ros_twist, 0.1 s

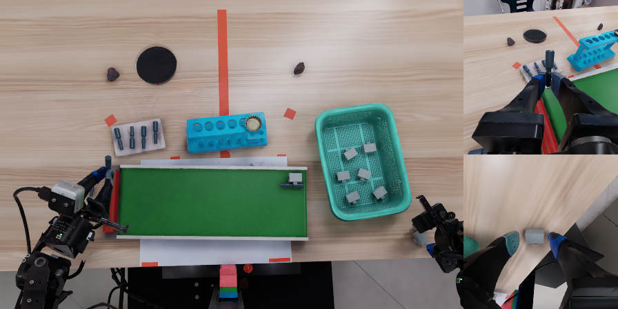R 127 -382 23, 1 0 -100, -88 -48 -1, 40. L 255 213 108, 85 -40 -35, -39 -92 9, 7. Camera 159 3 856, 16 -2 -99, -3 -100 1

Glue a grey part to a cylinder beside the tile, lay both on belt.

right_twist: {linear: {x: 0.001, y: -0.002, z: -0.016}, angular: {x: 0.00, y: 0.00, z: 0.00}}
right_gripper: {position: 0.040}
left_twist: {linear: {x: 0.000, y: 0.000, z: 0.000}, angular: {x: 0.00, y: 0.00, z: 0.00}}
left_gripper: {position: 0.000}
